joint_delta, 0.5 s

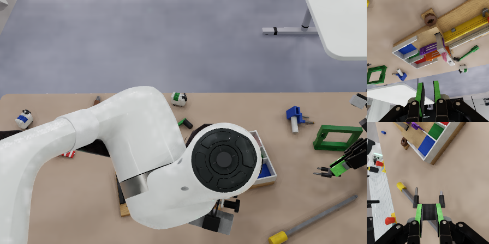R joints -97 58 93 -133 -12 112 -37, 424 -332 93, -25 70 -67, 69 -35 -63, 25. L joints -31 -14 -25 -129 26 138 123, 370 -43 225, 53 -12 -84, 22 97 0, 20. Camera -13 47 836, 62 -1 -79, -2 -100 0

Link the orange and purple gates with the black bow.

R713356399653648374829475 L500500500500500500500499
